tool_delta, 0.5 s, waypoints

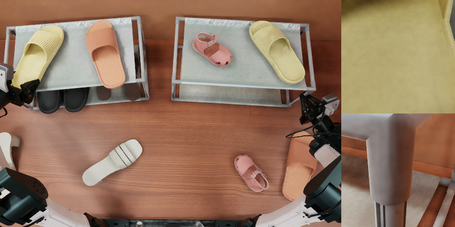R 480 843 308, -36 13 92, 93 1 36, 12. L -476 750 337, 33 48 81, 93 -3 -36, 80. Camera 969, 0 96 28, 100 0 0

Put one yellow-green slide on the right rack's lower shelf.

R500500500500500500488 L534496481500502503484
